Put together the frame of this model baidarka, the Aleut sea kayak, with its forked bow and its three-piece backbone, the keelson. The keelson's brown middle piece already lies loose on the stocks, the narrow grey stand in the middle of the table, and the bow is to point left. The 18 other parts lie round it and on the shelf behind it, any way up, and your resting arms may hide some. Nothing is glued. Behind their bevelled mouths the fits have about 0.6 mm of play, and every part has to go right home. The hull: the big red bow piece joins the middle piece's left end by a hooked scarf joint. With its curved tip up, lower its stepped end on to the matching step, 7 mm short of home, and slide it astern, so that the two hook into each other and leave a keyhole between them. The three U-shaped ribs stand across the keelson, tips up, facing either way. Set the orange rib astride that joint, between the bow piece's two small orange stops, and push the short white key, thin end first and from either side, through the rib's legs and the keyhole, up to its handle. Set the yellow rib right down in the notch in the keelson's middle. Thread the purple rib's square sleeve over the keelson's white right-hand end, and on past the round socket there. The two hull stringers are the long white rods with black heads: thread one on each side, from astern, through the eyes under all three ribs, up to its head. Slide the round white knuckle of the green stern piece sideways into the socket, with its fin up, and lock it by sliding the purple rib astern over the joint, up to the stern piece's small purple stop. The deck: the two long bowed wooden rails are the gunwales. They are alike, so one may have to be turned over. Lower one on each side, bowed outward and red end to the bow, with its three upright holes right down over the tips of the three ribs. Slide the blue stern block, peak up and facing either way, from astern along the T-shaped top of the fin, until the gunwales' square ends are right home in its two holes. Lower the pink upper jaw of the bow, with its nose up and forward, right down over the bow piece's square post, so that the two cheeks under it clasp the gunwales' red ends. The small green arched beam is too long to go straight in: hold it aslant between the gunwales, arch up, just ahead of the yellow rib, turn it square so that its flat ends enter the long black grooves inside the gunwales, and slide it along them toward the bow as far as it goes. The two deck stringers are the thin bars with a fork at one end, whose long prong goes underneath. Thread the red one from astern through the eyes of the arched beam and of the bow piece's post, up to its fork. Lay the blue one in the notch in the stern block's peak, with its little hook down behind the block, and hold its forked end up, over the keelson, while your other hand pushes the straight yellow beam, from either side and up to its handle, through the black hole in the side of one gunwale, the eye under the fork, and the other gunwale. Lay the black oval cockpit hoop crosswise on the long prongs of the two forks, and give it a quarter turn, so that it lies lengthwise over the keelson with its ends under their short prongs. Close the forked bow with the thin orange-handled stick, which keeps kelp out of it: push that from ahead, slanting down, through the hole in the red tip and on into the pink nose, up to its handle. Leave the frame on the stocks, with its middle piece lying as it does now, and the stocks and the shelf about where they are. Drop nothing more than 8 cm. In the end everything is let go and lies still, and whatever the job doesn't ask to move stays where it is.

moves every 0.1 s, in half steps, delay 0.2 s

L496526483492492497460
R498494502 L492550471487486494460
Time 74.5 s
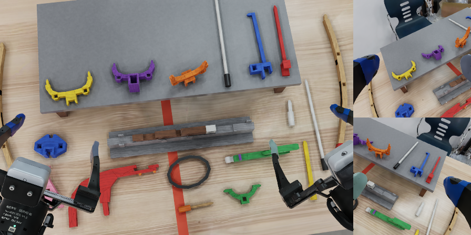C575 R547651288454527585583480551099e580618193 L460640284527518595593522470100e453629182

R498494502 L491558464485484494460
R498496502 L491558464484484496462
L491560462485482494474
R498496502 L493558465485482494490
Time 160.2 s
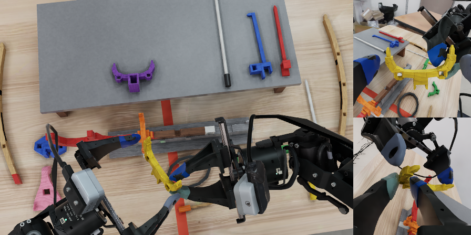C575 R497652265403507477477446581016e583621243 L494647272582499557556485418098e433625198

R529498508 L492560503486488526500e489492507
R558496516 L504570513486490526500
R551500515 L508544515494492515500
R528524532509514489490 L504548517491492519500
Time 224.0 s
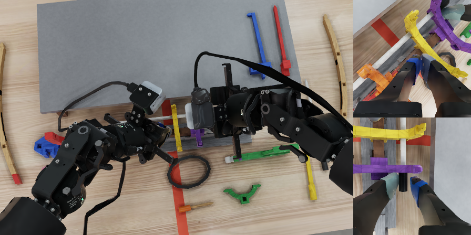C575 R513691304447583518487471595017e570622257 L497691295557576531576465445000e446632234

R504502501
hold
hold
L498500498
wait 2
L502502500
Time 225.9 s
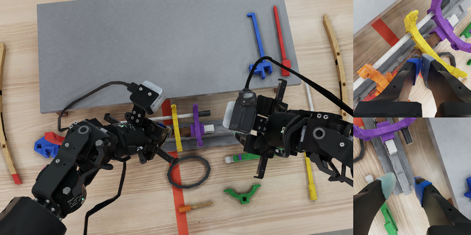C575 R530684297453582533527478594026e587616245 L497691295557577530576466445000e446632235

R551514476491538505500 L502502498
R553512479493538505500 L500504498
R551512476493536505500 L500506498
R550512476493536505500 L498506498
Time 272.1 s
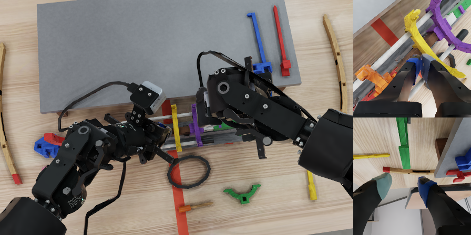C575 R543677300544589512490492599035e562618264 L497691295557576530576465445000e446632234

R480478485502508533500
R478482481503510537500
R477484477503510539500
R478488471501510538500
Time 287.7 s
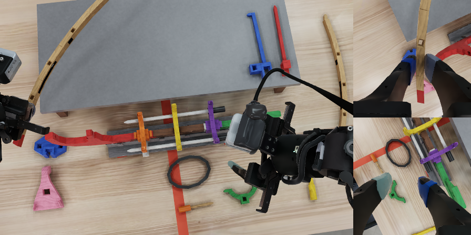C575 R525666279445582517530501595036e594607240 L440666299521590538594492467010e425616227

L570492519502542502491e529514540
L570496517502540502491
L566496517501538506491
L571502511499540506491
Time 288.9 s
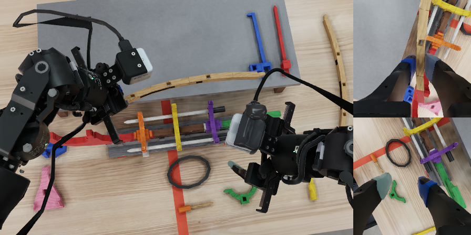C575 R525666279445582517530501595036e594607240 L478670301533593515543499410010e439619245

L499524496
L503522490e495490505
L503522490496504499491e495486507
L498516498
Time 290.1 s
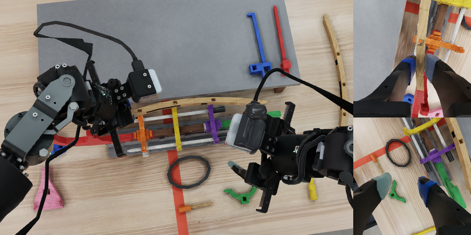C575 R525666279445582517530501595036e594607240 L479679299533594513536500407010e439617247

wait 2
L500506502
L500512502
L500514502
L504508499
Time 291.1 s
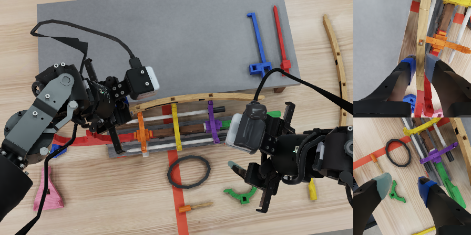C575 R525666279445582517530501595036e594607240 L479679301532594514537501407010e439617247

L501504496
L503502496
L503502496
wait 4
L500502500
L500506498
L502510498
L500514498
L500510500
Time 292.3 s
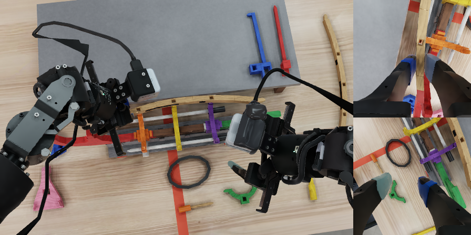C575 R525666279445582517530501595036e594607240 L479680300532594514536501407010e439617247

L498512500
L500514502
L500510500
L498504500
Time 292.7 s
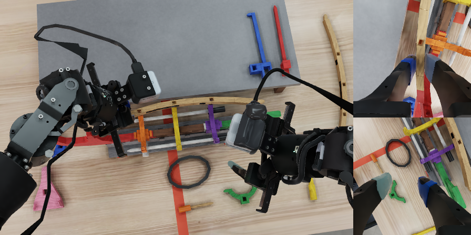C575 R525666279445582517530501595036e594607240 L479683300532594514537501407010e440618247

L496502499500498502491
L496502499
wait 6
L498500500500500500525
L498500500500500500525
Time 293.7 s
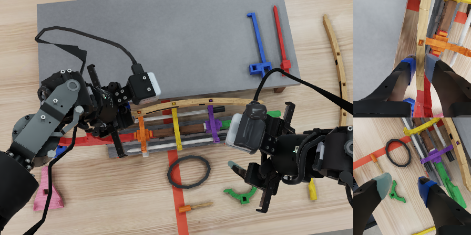C575 R525666279445582517530501595036e594607240 L479684300532594514537501407010e440619247

L500500500500500500519
hold
hold
hold
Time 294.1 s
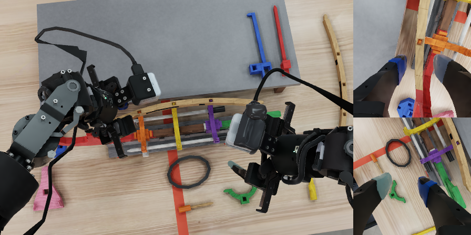C575 R525666279445582517530501595036e594607240 L479684300532594513537501407033e440619247

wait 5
R521508493505484495489 L496472499
R541518483508470487489 L494444497
R557524483509468481493 L496436501509494489500
R559526483509468481500 L501442504517488478500
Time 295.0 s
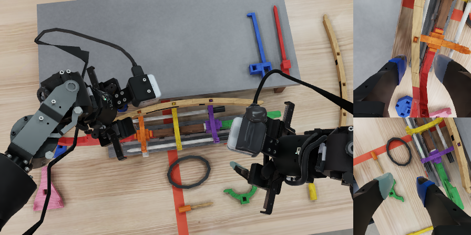C575 R526666279446583515523498597029e595606240 L478682298531594512537499407033e439618246

R559526494510466483500 L503456492518484474500
R559528500508466483500 L510466483518484472500
R560528506510468483500 L517468480518484472500
R557526511512468485500 L517468480518484472500
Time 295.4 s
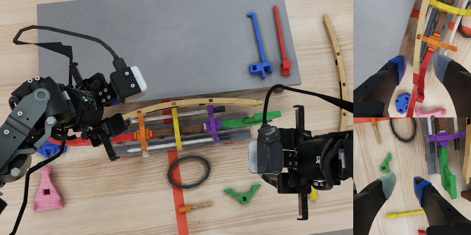C575 R537671276454588508497489599025e597602238 L478671298542587525545504411033e431616240

R558524516510470483500 L519470480518484472500
R558524518509472479500 L517470480518484474500
R546518516510478483500 L513478481513488479500
R532514514511480489500 L510482485510490483500
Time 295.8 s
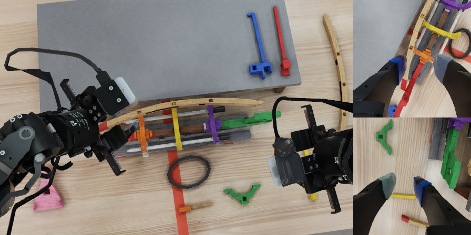C575 R548677278463593506472483594025e597601239 L482665295554573542557505418033e426616230

R527512512511482491500 L508484489510490485500
R528512514513482492500 L508484489510492487500
R540516515509476493500 L510480487513488481500
R550520519505470493500 L512472483516484474500
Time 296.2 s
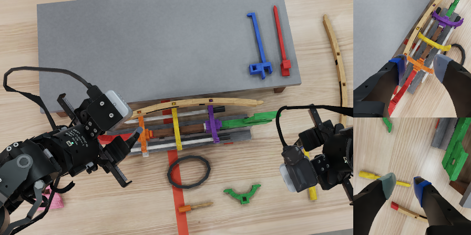C575 R554680281470595508456478587025e597600240 L484661292559563551563504423033e424615223

R547518522504478488500 L511478481513486479500
R532514518502484488500 L508484485510490485500
R522510515502484488500 L507484491510492485500
R524510515502484486500 L505486491508492487500
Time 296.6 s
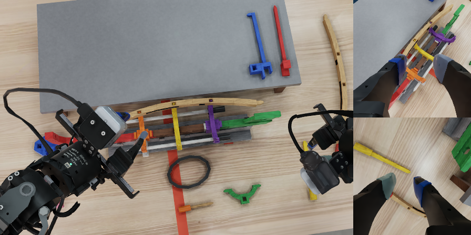C575 R563683284475597507440479577025e597600241 L486657290561549562571502429033e423615218

R536516521504476482500 L503492494505494493500
R545522526505468480500 L501496496
R548522531507468481500e489520511
R548520535510468483500e489524505
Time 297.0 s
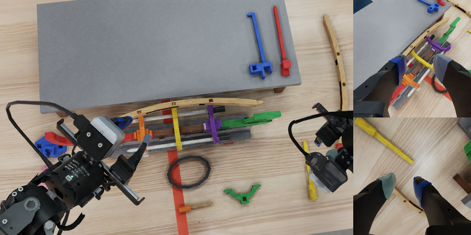C575 R569686287485599506426485565025e595601244 L487655288562542567574500432033e423615215

R542522536510468485500
R542524534508468483500
R523514521503482490500
R519508527505486493500
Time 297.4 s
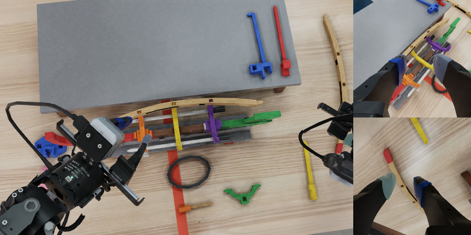C575 R578690294496599510411492544025e593605246 L487655288561541567574500433033e422615215

R518508529505480491500e487516508
R520510529505480491500e487518508
R512506520504490497500
R511512508501494496500
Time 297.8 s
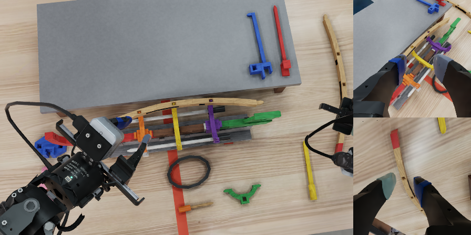C575 R582692299501599514405497530025e591607248 L487655288561541567574500433033e422615215

R509514507501494496500
R507514509501494496500
R507512509501494496500
R507512509503494496500
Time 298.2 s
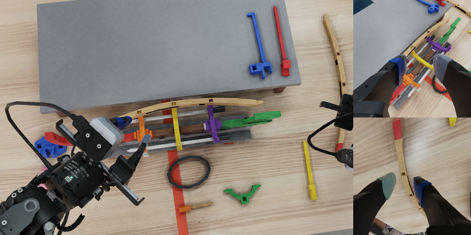C575 R583694302502599515403498525025e589609250 L487655288561541567574500433033e422615215

R507510511503494496500
R507508511503494496500
R505504509
R503500506
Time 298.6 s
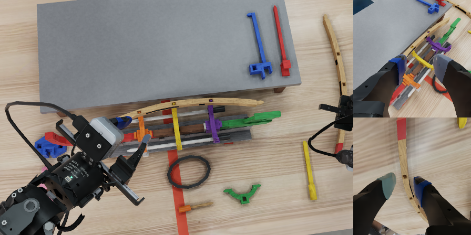C575 R584697302504599516402500521025e587610251 L487655288561541567574500433033e422615215

R501498504
R501498504
R501498504
R501498504
R499498504
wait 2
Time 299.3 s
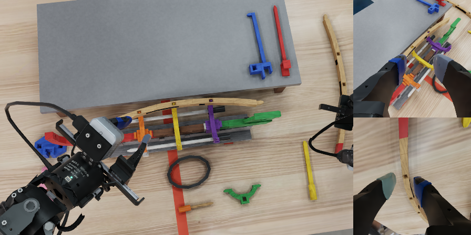C575 R585697303504599517402501520025e586611251 L487655288561541567574500433033e422615215

hold
R500512502
R501524504
R502526502
R504520499
R504516497
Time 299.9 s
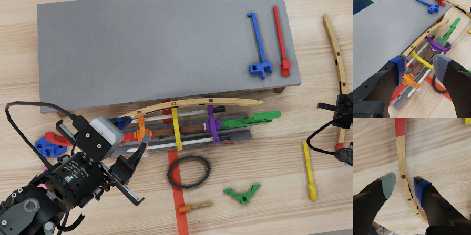C575 R584699305504598517402500520025e585612252 L487655288561541567574500433033e422615215

R503518496
R503520494
R503520494
R503520494
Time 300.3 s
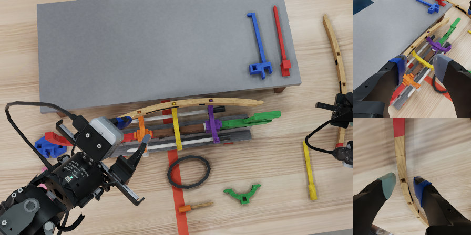C575 R585702306504598518402500520025e582614254 L487655288561541567574500433033e422615215

R503514492498500498476
R501508492498500500476
R503504492498500500489
R503504492498502500492
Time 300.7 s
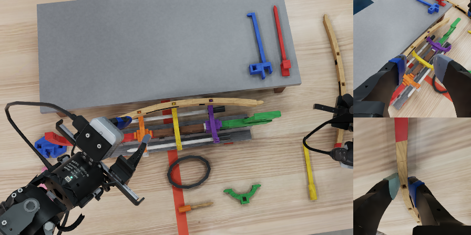C575 R585704306504598518402501520011e580616254 L487655288561541567574500433033e422615215

R503504492498502500492
R503504492498500500492
R503504492
R501504492
R501504492
R501504494
R501504492
R501504494
R501504494
R501504494
R501504494
R501474494 L512504502504502513500
R499444494500502500492 L522508503511504524500
R497446504 L524502501510506517500
R484446518514502514492 L526502503510506519500
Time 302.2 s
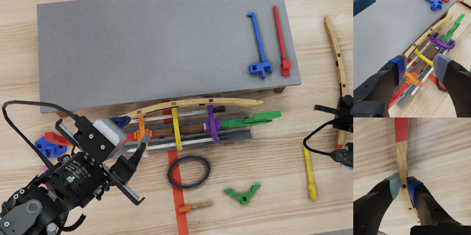C575 R585702304506598517402502521010e582615253 L487656288559544568574507433033e423616216

R470438528525508525492 L527506508514504528500
R473432535531510526492 L538504505516506528500
R472438531529510526492 L536504503516508528500
R465438534529510528492 L534504504516508530500
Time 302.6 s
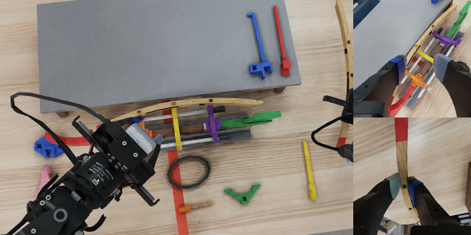C575 R583691307497596526404490525010e590608248 L492658289553548570568526432033e426619219

R465438536529512526492 L534506504516506530500
R465436538527514526492 L536504505516506530500
R461436537523516527492 L536506503514506530500
R477456525514510516492 L522502503508504517500e526522505
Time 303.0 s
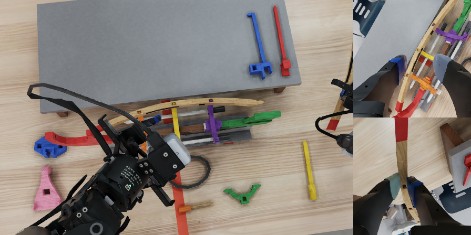C575 R577680312483588545410468530010e594604243 L498659290545551574556548433033e430624223

R479456525516510516492 L522504503510504517500e528524500
R472446531519516523492 L522510505512504528500
R479456525514510516492 L525512497506506517500
R475456525512510516492 L522510499506506517500
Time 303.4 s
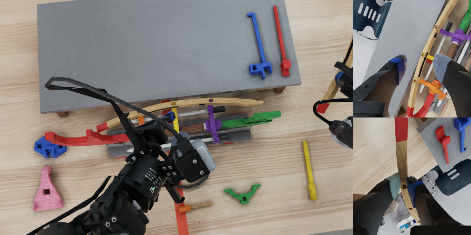C575 R572671317476579556419452534010e596603241 L502659291538550578545563437033e436628225

R470446530514518520492 L519506507512504528500e536524501
R472452527514512516492 L524504501510504519500e535524493
R471452524512512516492 L521512497506502517500
R468446528509520521492 L518514502511504526500
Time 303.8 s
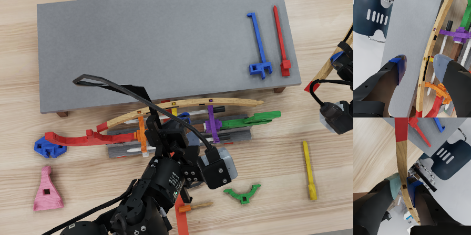C575 R568663322473571565430439537010e596602241 L507660291534550580533573440033e441632227

R466450528510514517492 L524510499507506521500
R462450527510514517492 L522506503509504521500e535518493
R454446530509518521492 L521504507513504526500e542522487
R456446529512512518492 L520512499506502519500
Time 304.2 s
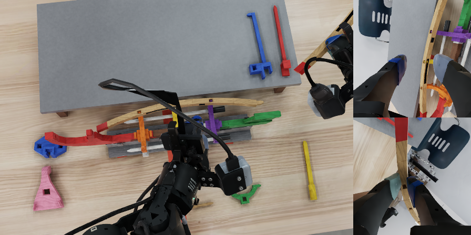C575 R564656326474565571442431543010e596603241 L510662291528549583520581445033e447635228

R450450526508514517492 L518512498506504519500
R446448525502520518492 L520510503511504524500
R440446524503516521492 L522510501509504521500e536512491
R438448524506516519492 L519510513508504519500e536512491
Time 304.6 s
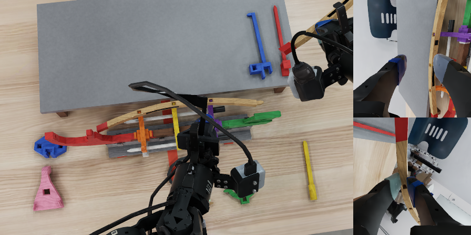C575 R556649330477561576456424548010e593606243 L514664292523547585507587451033e453637227

R435454520502518518492 L514518514504502515500
R431456517502514518492 L512516516504502513500
R431460515500514518492 L509508509503502508500
R430468511494518515492e454512546 L505498507
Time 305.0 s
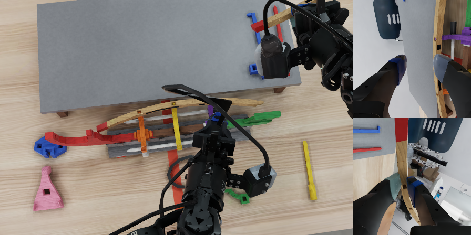C575 R545643333480559578473420554010e587612248 L517666294519545587495589456033e459639226

R420468508494516517492e451504550 L501496504e510504487
R423472506494514513492 L502498502e510506483
R421482502490514513492
R421488500488514515492 L502502498
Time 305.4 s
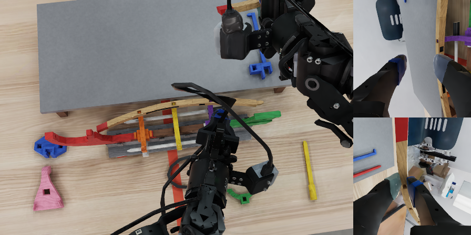C575 R532639334483562577489421561010e578616256 L518666295519543588492590458033e460639226

R424490494488514513492e440494539
R427496488485514510492e447484537
R427498486483510506492
R450494494491506505492
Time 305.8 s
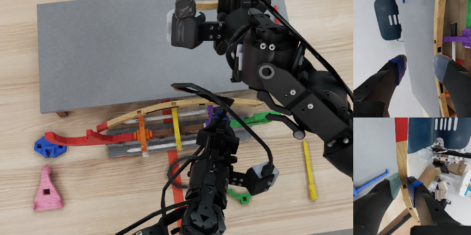C575 R517639332486569571503429570010e565619262 L518666295519544588492590457033e461640225

R460500485491504505492
R459514472483508504492e470490514
R438518462479506507492e459488517 Le506504489
R451520457480504501492 Le506504489
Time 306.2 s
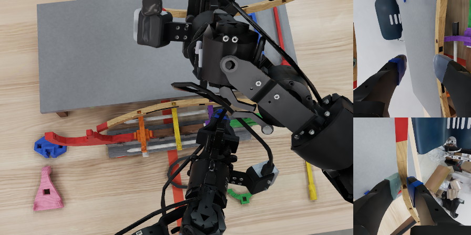C575 R507642328487576564509437577010e557618266 L518666295519544588492590457033e461640225

R466526451478504501492
R473534446478502501492
R484522466486502500492e497496504
R489524464486498498492e503492506
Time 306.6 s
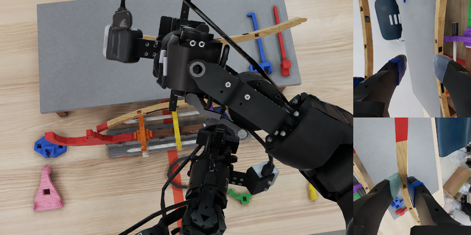C575 R498647318487585551513450586010e551618267 L518666295519544588492590457033e462640224

R494526457484496496492
R496530453480496495492
R494520467486496498492
R493516473490496499492e505490509
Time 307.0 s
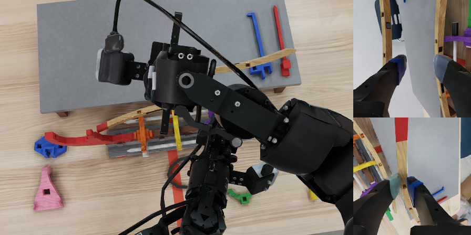C575 R496654309487591539511462592010e550618267 L518666295519544588492590457033e462640224

R495516473490496497492e507484511
R499512480493496495492
R498506488494498497492
R497504490
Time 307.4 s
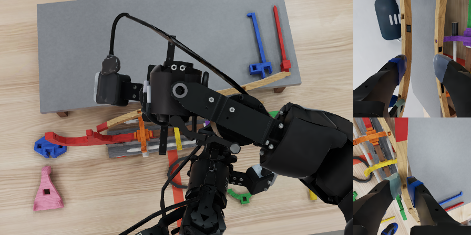C575 R495659302488595529507472596010e550618267 L518666295519544588492590457033e462640224

R497506490496498499492e505484511
R496506487e504482513
R499500496498498498492
R500500498
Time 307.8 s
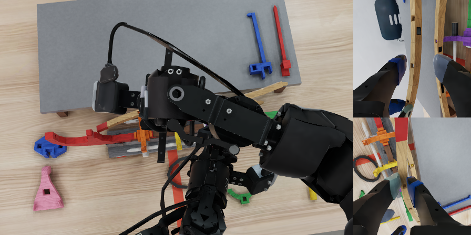C575 R494662298488596524506477597010e550618267 L518666295519544588492590457033e462640224

R499500496498498500492
hold
R500496502
R499496504
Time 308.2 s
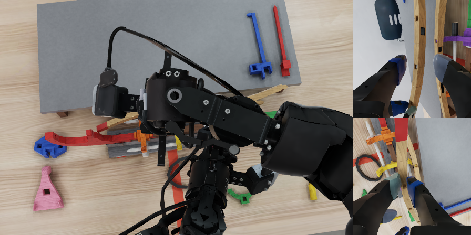C575 R494662297489597522505478597010e550617268 L518666295519544588492590457033e462640224

R499496504
R499496504
R499496504
R499496504
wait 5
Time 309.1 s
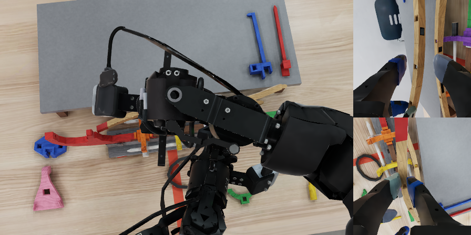C575 R494662297489597522505478597010e550617268 L518666295519544588492590457033e462640224

L502506512
L505510523498498500500
L503508527
L501502524
L502504518
L502502518
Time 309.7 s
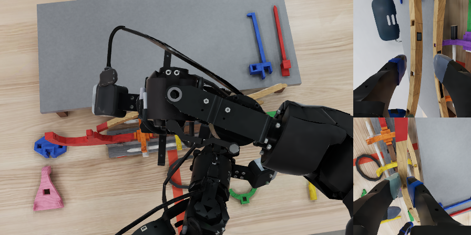C575 R494662297489597522505478597010e550616268 L519668298518546587491589455033e464640225

L502502518
L500502518
L502504518
L500500514502498498474
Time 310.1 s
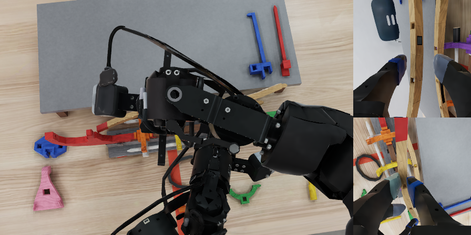C575 R494662297489597522505478597010e550616268 L519670300518546587491589455033e465640227

L499496508502498498474
L499496504502500498485
L499498504500500500492
L500500502500500500492
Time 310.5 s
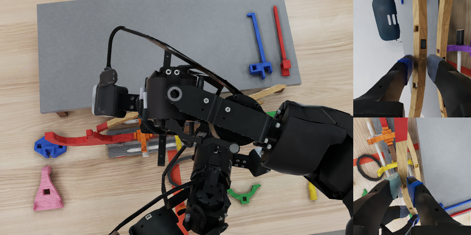C575 R494662297489597522505479598010e550616268 L520670302518545588492590456016e466640228

L498498502500500500492
L498498502
hold
hold
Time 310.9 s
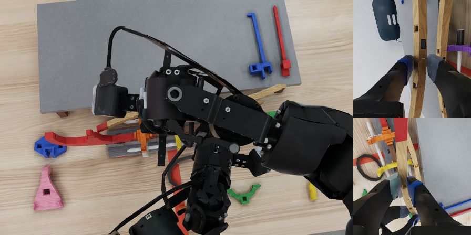C575 R494662297489597522505479598010e550616268 L520670302518545588492590456016e466639228

hold
R500500498500500500514
R500500498500500500514
R500502500500502500511
hold
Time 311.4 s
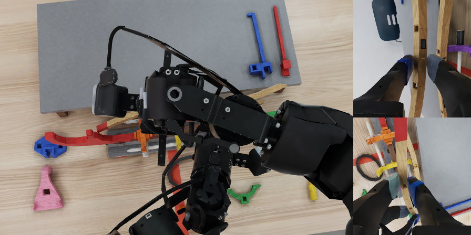C575 R494662297489597522505478597016e550616268 L520670302518545588493589456016e466639228

hold
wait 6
R503470492
R508442485
R503448492
